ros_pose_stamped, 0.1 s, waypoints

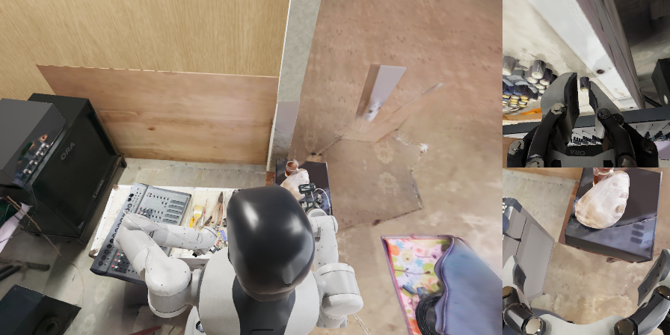R 458 -248 238, 81 10 -58, 13 -99 1, 126. L 290 258 17, 14 24 -96, -87 50 0, 9. Camera -177 42 1410, 57 -3 -82, -1 -100 3
right_pose: {position: {x: 0.4579, y: -0.2481, z: 0.2383}, orientation: {x: -0.887, y: -0.060, z: -0.458, w: 0.023}}
right_gripper: {position: 0.1262}
left_pose: {position: {x: 0.2897, y: 0.2580, z: 0.0167}, orientation: {x: -0.496, y: 0.857, z: 0.070, w: 0.122}}
left_gripper: {position: 0.0095}

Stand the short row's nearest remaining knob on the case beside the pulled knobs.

left_pose: {position: {x: 0.2903, y: 0.2593, z: 0.0342}, orientation: {x: -0.495, y: 0.858, z: 0.070, w: 0.121}}
left_gripper: {position: 0.0194}
